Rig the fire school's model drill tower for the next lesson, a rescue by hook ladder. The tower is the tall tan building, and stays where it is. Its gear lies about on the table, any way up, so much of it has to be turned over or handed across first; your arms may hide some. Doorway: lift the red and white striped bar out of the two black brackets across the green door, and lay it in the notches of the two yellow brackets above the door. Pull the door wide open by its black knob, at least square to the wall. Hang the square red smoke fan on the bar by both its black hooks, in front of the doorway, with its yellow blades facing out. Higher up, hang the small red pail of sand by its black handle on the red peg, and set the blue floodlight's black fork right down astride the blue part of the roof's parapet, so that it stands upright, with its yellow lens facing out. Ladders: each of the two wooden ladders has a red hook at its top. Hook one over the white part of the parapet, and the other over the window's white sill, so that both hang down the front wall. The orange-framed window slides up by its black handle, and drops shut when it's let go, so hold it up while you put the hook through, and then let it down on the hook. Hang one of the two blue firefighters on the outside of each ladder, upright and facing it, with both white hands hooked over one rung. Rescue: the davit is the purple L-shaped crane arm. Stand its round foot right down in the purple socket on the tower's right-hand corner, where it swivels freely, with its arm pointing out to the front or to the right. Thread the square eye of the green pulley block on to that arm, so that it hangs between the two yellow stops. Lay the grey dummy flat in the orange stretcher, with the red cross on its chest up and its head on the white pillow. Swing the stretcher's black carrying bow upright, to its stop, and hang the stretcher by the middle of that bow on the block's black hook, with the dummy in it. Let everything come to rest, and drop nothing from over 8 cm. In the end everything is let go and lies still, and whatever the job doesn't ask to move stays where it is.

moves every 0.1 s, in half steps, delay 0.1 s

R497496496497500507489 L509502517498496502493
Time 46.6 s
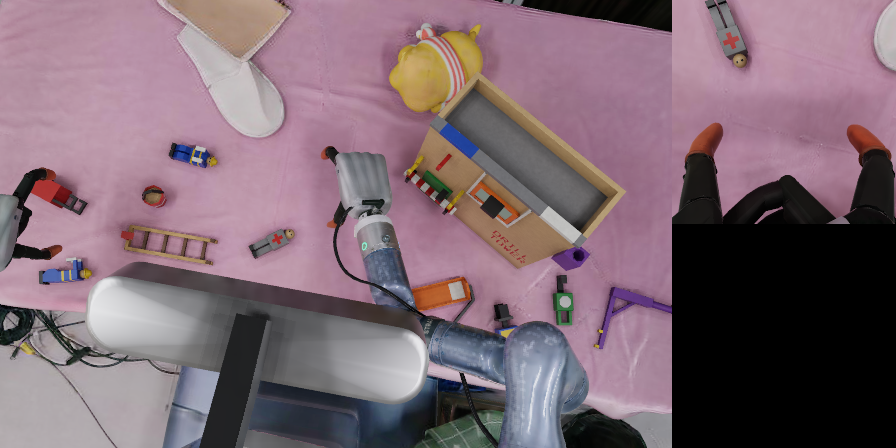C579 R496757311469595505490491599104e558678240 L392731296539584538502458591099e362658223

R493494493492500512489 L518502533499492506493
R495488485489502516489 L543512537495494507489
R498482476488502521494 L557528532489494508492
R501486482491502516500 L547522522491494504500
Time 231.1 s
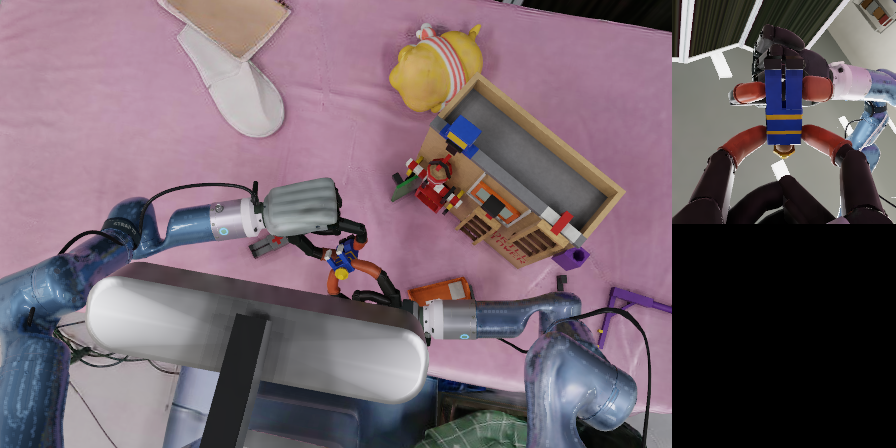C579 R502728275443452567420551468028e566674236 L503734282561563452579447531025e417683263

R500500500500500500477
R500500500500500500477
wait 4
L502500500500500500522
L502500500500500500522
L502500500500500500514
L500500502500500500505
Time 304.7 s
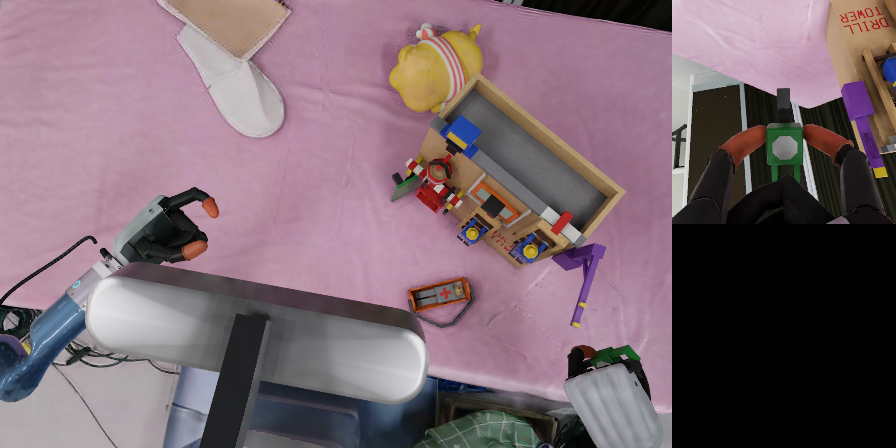C579 R586714241547568557433485573030e593636188 L456704285590458490524530593037e369662239

R471496495515476481490
R469498496517476481490
R467500498519476480490
R467500500519476480490
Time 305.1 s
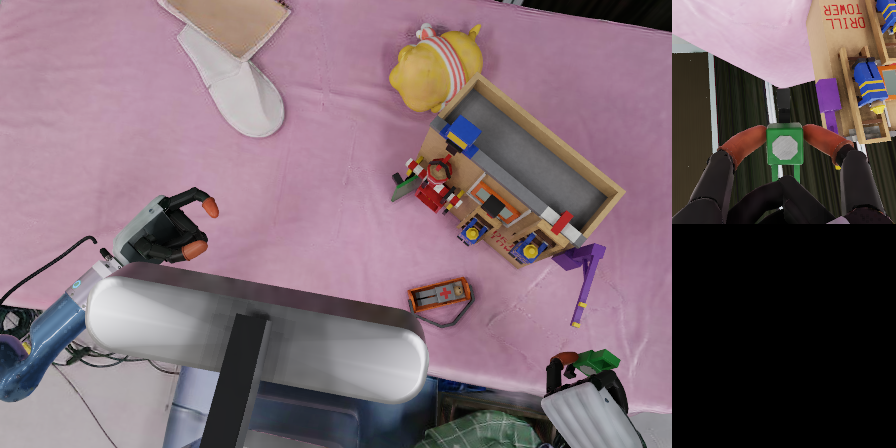C579 R581713240545555570421488560030e594639187 L456704285590458490524530593037e369662239

R468502502519478482490
R471504507521478482490
R472504511521478482490
R481504518519480484490
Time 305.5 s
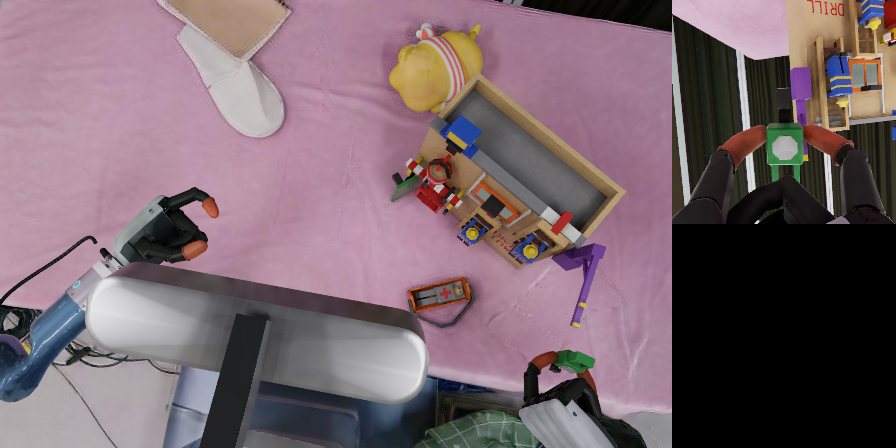C579 R574713242538534586410494543030e596646188 L456704285590458490524530593037e369662239

R488506523518484487490
R493504516513490492490
R496502513
R503498514
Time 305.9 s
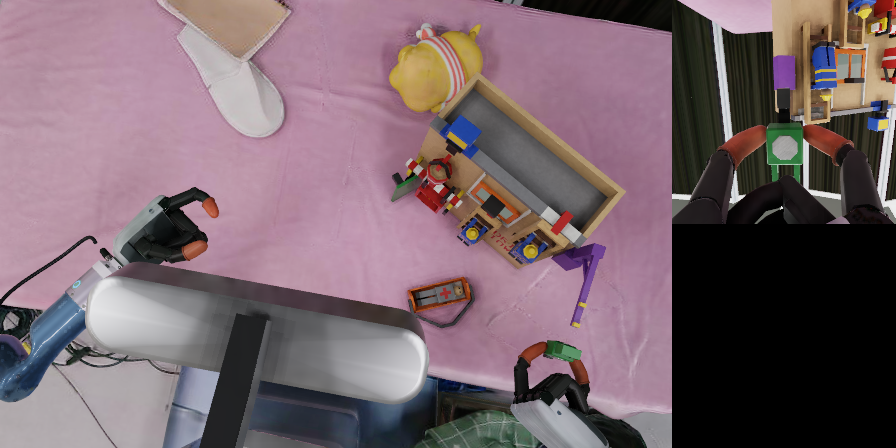C579 R572714245532522592406497534030e597650189 L456704285590458490524530593037e369662239

R505498515
R504500511
R504500511
R504500511
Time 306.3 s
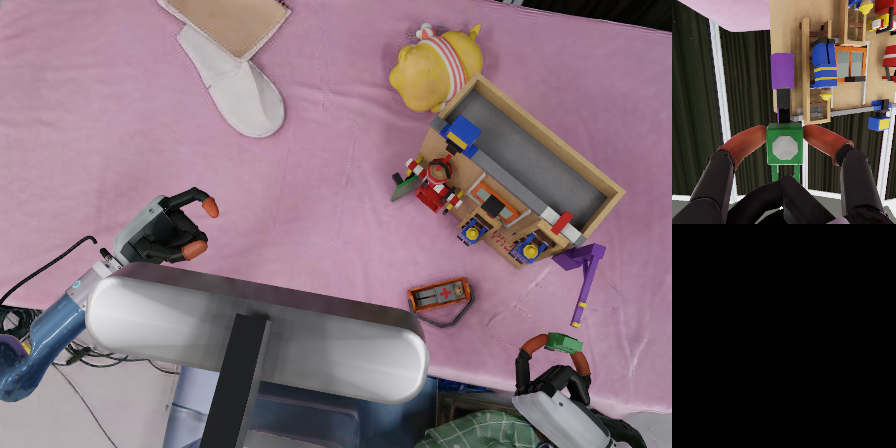C579 R573713248532522592406497533030e597650190 L456704285590458490524530593037e369662239

R504500511
R503502508
hold
Re501496492
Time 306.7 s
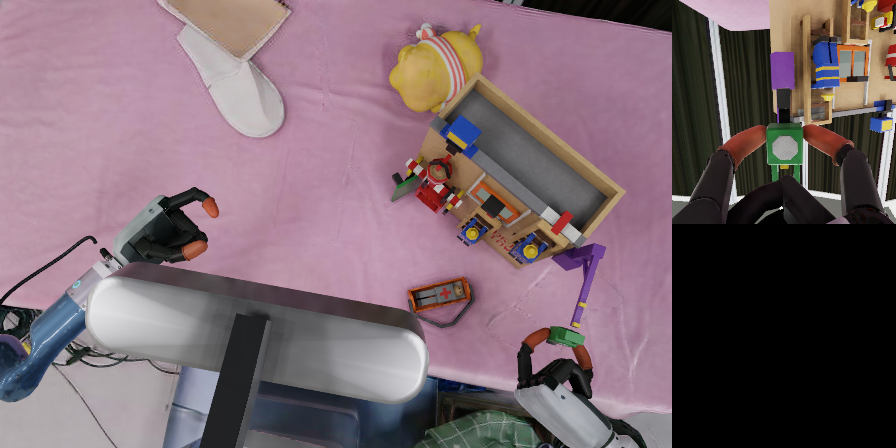C579 R574713250532522592406497533030e597651191 L456704285590458490524530593037e369662239

Re501494492
hold
hold
hold
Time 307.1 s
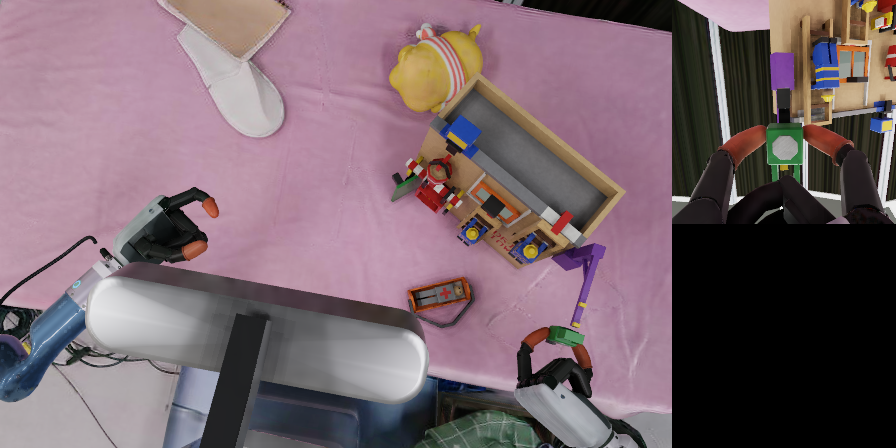C579 R574713250532522592406497533030e597651190 L456704285590458490524530593037e369662239

R502498502500502500490
R502500502500506500490
R503500504500506500490
R503500504500506502490
R503500504
